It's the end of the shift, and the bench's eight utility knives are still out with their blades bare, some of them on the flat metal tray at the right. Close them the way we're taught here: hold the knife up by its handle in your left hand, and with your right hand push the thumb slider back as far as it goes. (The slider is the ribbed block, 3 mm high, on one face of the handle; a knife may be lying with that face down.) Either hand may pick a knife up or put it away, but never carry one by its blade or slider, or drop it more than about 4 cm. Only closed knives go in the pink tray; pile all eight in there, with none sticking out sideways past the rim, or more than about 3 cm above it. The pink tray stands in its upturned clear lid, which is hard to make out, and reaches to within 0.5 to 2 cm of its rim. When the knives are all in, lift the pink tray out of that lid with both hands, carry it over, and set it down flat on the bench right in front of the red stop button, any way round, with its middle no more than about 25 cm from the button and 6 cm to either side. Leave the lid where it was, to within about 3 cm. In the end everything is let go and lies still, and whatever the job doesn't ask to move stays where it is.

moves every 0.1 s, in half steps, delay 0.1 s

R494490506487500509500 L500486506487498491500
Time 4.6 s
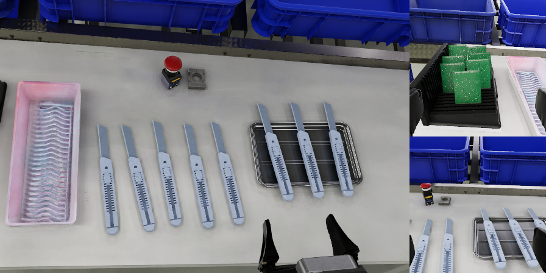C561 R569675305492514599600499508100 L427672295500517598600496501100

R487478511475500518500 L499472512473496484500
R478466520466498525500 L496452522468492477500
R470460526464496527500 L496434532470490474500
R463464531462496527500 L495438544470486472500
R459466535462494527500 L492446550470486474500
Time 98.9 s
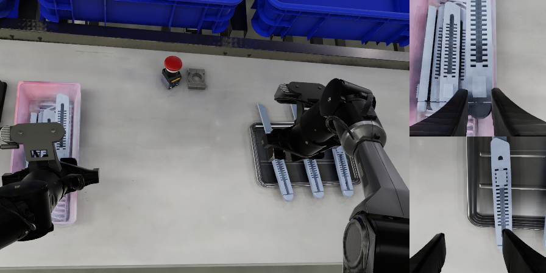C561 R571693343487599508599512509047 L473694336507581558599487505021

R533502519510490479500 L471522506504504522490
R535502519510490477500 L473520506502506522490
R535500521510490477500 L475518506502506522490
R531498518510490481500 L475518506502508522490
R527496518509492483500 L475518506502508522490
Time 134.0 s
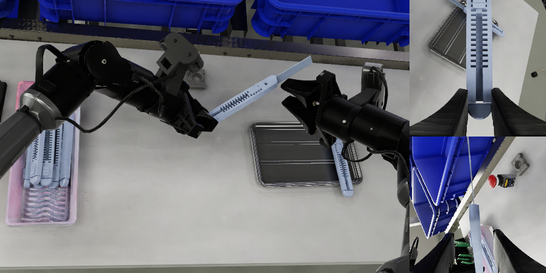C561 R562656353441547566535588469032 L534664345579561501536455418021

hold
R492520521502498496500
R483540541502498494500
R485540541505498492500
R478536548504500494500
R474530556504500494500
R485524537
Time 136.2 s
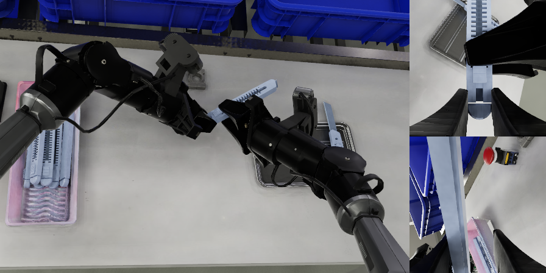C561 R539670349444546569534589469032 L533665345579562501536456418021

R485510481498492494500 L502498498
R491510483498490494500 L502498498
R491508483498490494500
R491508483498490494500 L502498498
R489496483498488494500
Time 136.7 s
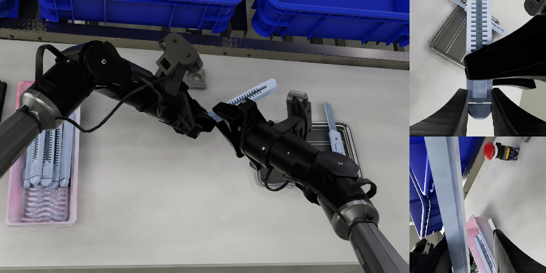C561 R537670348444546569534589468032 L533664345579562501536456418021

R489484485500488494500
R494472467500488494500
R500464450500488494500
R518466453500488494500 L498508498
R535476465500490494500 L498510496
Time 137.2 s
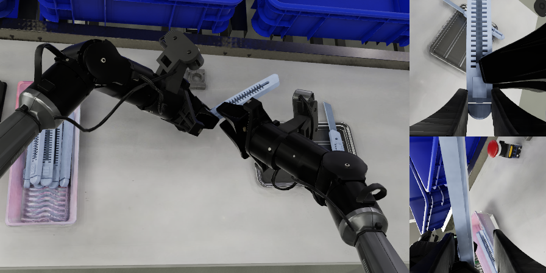C561 R538664344442546568535589469032 L534662346580560503536456418021

R556490482499490488500 L479522490497492508490
R567496493500488480500 L459532489497482512490
R564514503496482468500 L439540489499472516490
R557538512493478459500 L426546492503466518490
R559556517490476453504 L418550494502462520490
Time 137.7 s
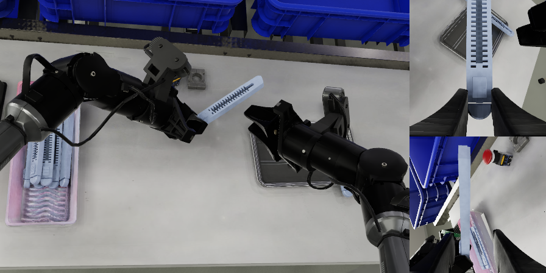C561 R549662343443551564545585472032 L528665344576564510546457423021

R563562519490476451500 L416552496504460522490
R569560517490476451505 L416554496504460522490
R575560516490476451500 L416556496504460522490
R579556514490476453500 L414558497504462522490
R583554512490476453500 L412558499504462524490
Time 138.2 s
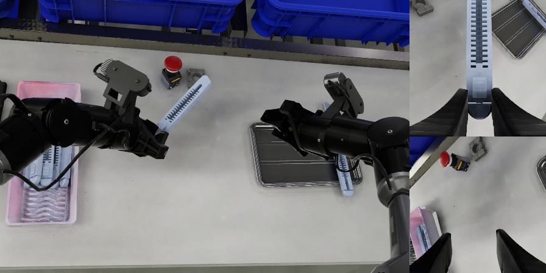C561 R563674348452572550573564476037 L511672341562572533573464441021

R585552511489476455500 L412558499506462525490
R588550507489478455500 L414556499506462525490
R590546505487478455506 L416556500508464525490
R592544505487480455506 L416556502508464527490
R596540503487480457505 L417554504508466527490
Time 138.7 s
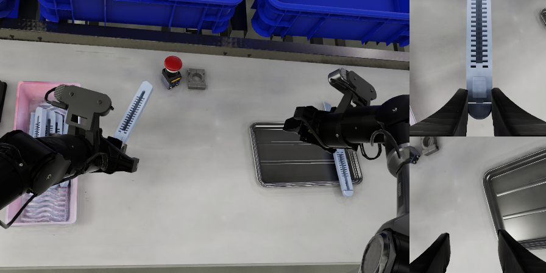C561 R576682351464585537588545483041 L495680339542578546589473464021

R598538502487480457500 L419554504508470527490
R596532497487480459500 L426550502508474527490
R596528497489480459500 L428550500506478527490
R591524497489482463500 L434548501506482529490
R587520497491484463500 L438546501506484529490
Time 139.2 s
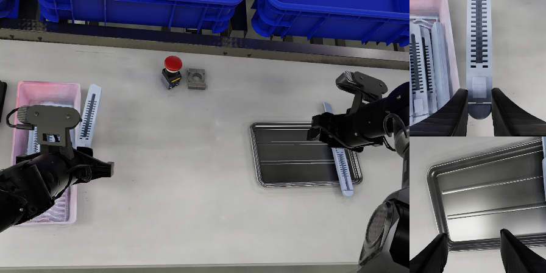C561 R592690351478594525596525491044 L482686338522580556597481488021

R579514494490486467500 L442542502504488528490
R575510494492486469500 L444540502504490528490
R557502494496488476500 L456534505504496526490
R552498496496490476505 L458532505502498528490
R550496496496490476505 L458530505502498528490
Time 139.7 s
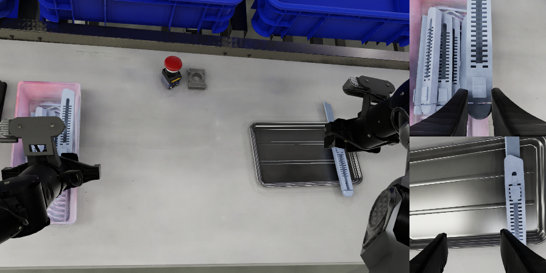C561 R601694351487598517599514496045 L475689337512580559599484501021

R546496496498492478500 L458530505502500528490
R547496494498492478500 L458532505502500528490
R544494495498492478500 L459530507502502530490
R544492495498492478500 L457530507502502530490
R539490495500492480500 L461528507502504528490
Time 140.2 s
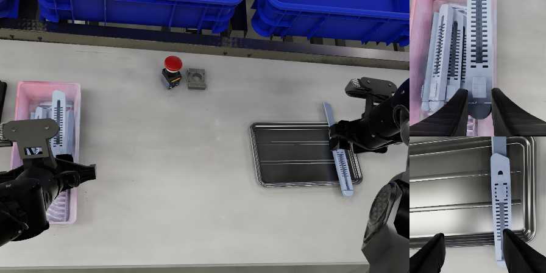C561 R606695351491599514600509499048 L472690336508580559599485507021

R539490495500492480500 L465528507502506528490
R542492495498492480500 L469526508502506528490
R542490497498492480500 L469526510502508528490
R537490495500494480500 L469526510502508528490
R531488494501494482500 L469526510502508528490
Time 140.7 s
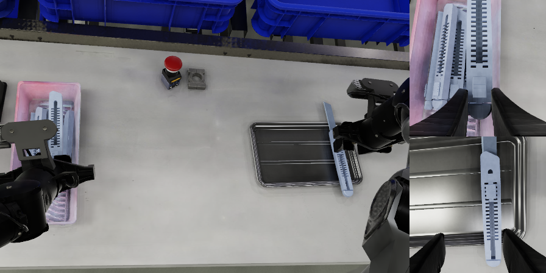C561 R608696351493599511600507500048 L471691336506580560599487507021

R528486496501494484500 L473522508502506524490
R526486496501494484500 L481512509503506518490
R526486496501494484500 L489504507503506512490
R524486498503496486500 L494498506504504506490
R516488497503496490500 L496498504
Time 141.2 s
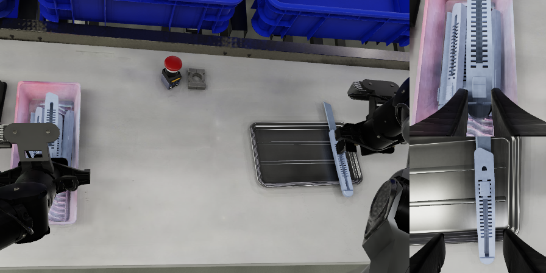C561 R610696350497599510600503502048 L469694337501580560600496504021

R510492501503498492500
R506496500
hold
hold
hold
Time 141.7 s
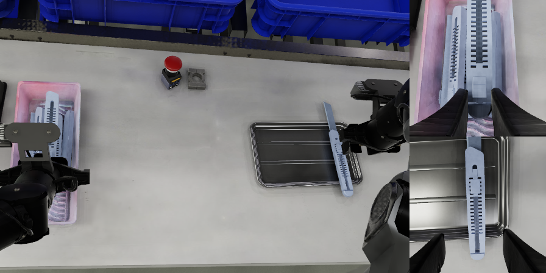C561 R611695350500599511600500503048 L469694337500580560600497504021

hold
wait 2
R499514510 L500520500
R501528516 L500542500
R502546526500502500492 L502558500
R504558532498502502492 L506564500
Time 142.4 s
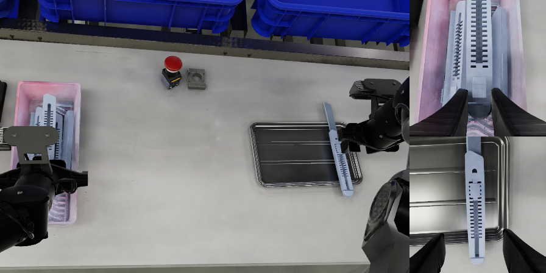C561 R611697352500599512600499503045 L467699337499580560600498505021

R505564535498502502491 L508542501
R506564533498502500495 L506520500
R504566524 L502504500
R503568516
R501546510
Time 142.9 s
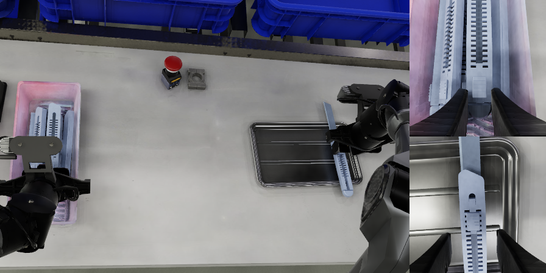C561 R612711357500599510600499502037 L468704337501580560600497503021

R500526502
R500510500 L498500500498498502514
R500504500 L498500500498498502511
R498504500 L500498500500500502509
R498504500 L500496504
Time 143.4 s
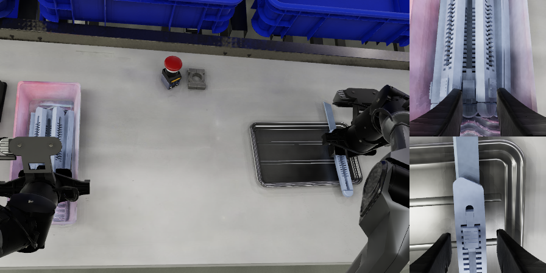C561 R612714357501599511600499502037 L468705336500580560600497504031

L500496504
hold
L500468502
L502440500
L502440498
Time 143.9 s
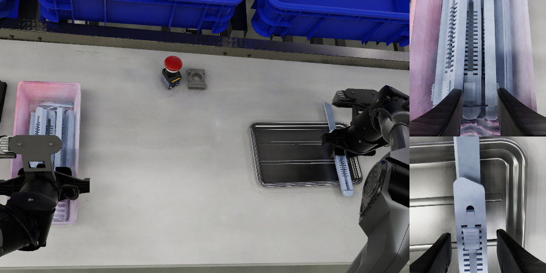C561 R612714357500599510600499502037 L468701337499580560600498505031

L528444498500510500500
L556450500502518502500
L554462500502518502500
L564472501502522502500
L574480502502526504500
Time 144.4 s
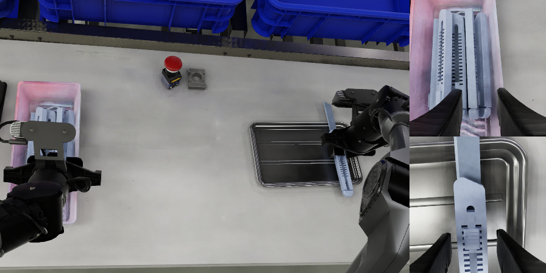C561 R612714357500599510600499502037 L475692338501580560600501498031

R500500500500500500462 L590482503504532506505
R500500500500500500462 L598484502504534506505
R500500500500500500477 L598484502504534506505
R500500500500500500477 L598482502504534506500
R498470500502502500477 L596480501504534506500
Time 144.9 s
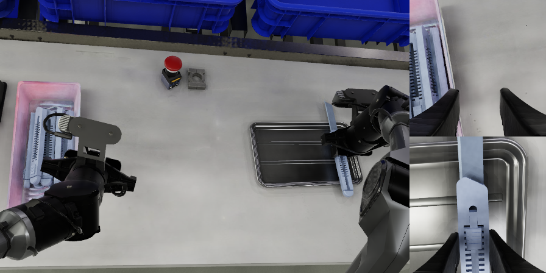C561 R612714357500599510600499502023 L491690338506580560598507480036

R494440500 L594480503504532504500
R494438500 L572482502504526502500
R468438500504516506490 L574480502504526500500
R446448498505530510490 L584476502504530500500
R426456496505540514490 L598470502506534502506
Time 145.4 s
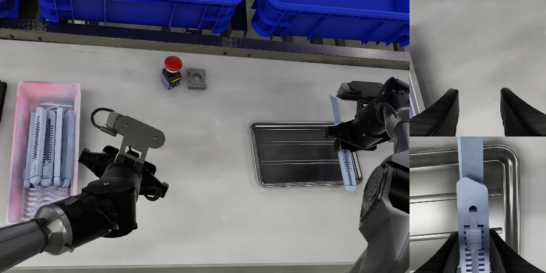C561 R609706357500599512600500494023 L507690338512580559592514463037

R418462496507544517490 L604468502506536502506
R416468496507546519490 L604466500506536502505
R418468496507546519490 L604464502506536500500
R420468498509546519490 L604462502506536498500
R422468502509546517490 L602458502508536499500
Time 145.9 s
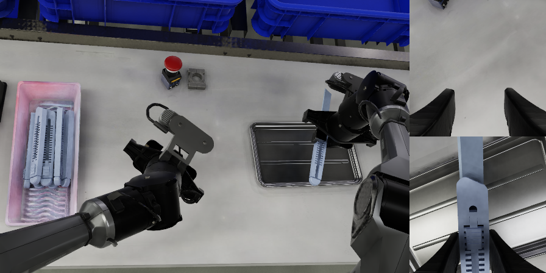C561 R593700356495599516593511465023 L525689338517582555581521445044

R423468504509544515490 L594456501508532499500
R427470504509544515490 L588454501508530497500
R434474503509540515490 L580452502508528495505
R442476504509536513490 L576450502509526493505
R447478506507532513490 L570448503509524491500
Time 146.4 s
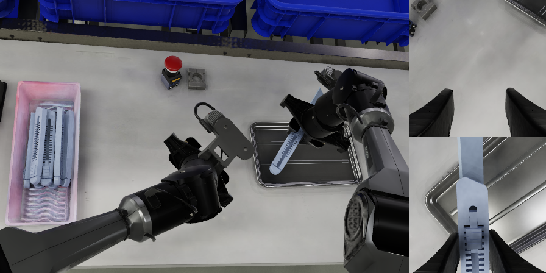C561 R578694356492597521578519441023 L538689337520583551569526432048

R453480506507528511490 L564446503509522489500
R469486506506520506490 L550446502509516487500
R473488506506516506490 L548444504509516485500
R477490506506516506490 L548442504509514485500
R481490507506512504490 L546442504511514485500
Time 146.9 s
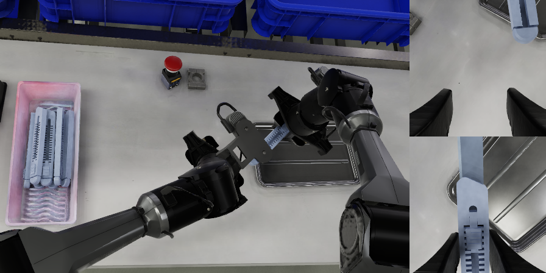C561 R572692356491597524568523431023 L544690337521585549563527427048

R481490507506512504490 L542440503511512485500
R483490507506510504490 L542440503511512483500
R483490507506510504490 L542438503509512483500
R484490505506510502490 L538440503510510481500
R483490507506510502490 L534440503510508481500
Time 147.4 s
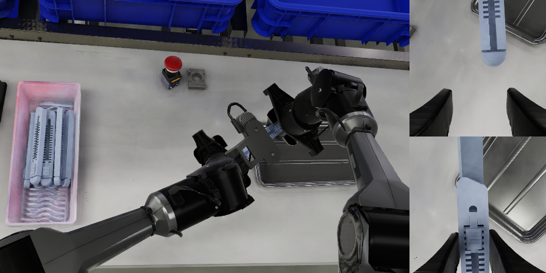C561 R568691356490596526562526426023 L547690337521585548560528425048

R485492507506508502490 L530440502512508481500
R493494508504506500490 L530438504512508481500
R500496506 L530438504512508481500
R502496506 L530438504512508481500
R504496506 L528442504509506483500
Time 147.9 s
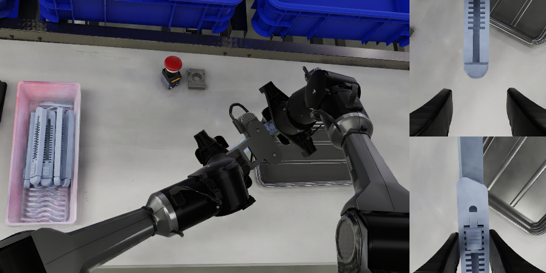C561 R565690356490596527558527423023 L548689337523584548559527424048

R504496506 L522452504509506485500
R502496506 L514470503505504490500
R502496506 L508488503502502494500
R502498506
L500504500
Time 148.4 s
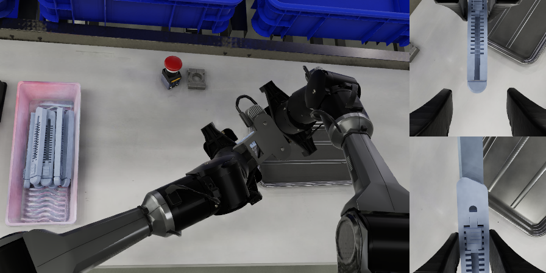C561 R566690356491596528558528424023 L551682337530581551559526424048

L500504500
L500504500
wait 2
L503516512498498504500
L508528525496498506500
L508556529489498511492
L500580528485498519492
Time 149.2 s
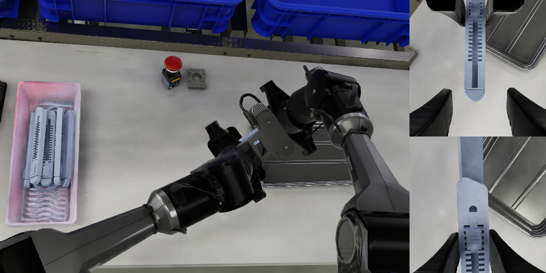C561 R566690356491595528558528424023 L553685340530581550559526423045

L494570520487498517495
L489544507491500511500
L492516501496500506500
L496496502
L496494502
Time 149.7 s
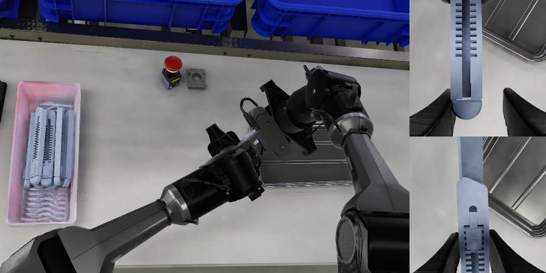C561 R566690356491595528558528424023 L553695342524586546557526422041

L494498500
L494500500
L494500500
L496500500
L498500502500498500460
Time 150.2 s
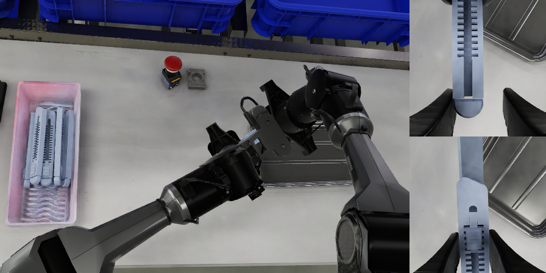C561 R566690356491595528558528424023 L553694342523586545557525422041

L498500502500500500460
L500500498498500500474
L505502492498500500481
L502502494500500500481
L502502494500500500481
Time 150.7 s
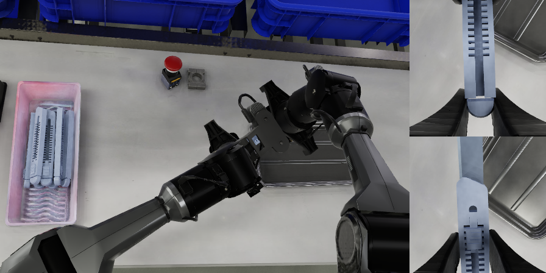C561 R566690356491596528560528425023 L552694344523586546558526423020

L504502494
L504502494
R500500500500502502523 L504500494
R500500500500502502522 L504502494
R500500500500500500518 L502500496
